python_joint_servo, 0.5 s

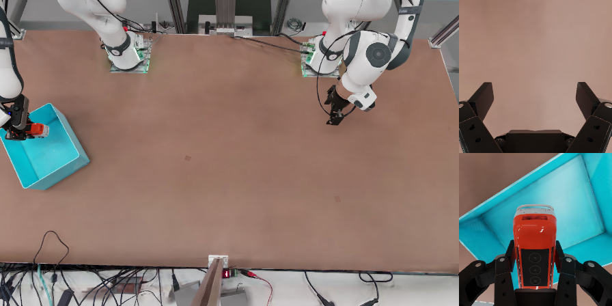R joints 0 9 -27 -125 4 133 -126, 491 -765 172, -2 -2 -100, 99 14 -2, 51. L joints -4 -15 -8 -154 -4 138 -99, 388 438 171, -1 0 -100, 100 -1 -1, 87. Camera 860 28 1031, -32 0 -95, -2 100 1
right.servo_j([0.007, 0.163, -0.465, -2.180, 0.073, 2.323, -2.197])
right.gripper.move(0.051)
left.servo_j([-0.067, -0.268, -0.141, -2.687, -0.066, 2.405, -1.721])
left.gripper.move(0.087)

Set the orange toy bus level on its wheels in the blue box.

right.servo_j([-0.028, 0.258, -0.451, -2.104, 0.157, 2.336, -2.277])
right.gripper.move(0.011)
